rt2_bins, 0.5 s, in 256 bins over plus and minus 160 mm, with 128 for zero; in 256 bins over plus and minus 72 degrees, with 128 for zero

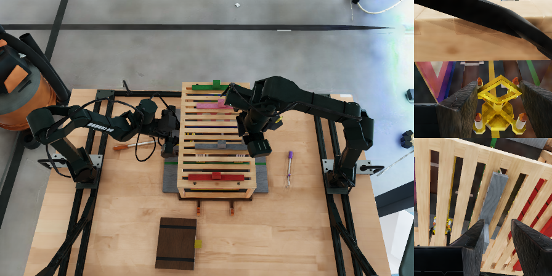R 65 -91 245, -9 23 -97, -96 -27 3, 24. L 138 92 105, 1 -90 -43, -100 -1 0, 37. Camera -297 12 1047, 41 1 -91, 2 -100 0

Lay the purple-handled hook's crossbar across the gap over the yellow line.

0 119 74 131 139 129 157 181 128 128 128 128 128 128 155
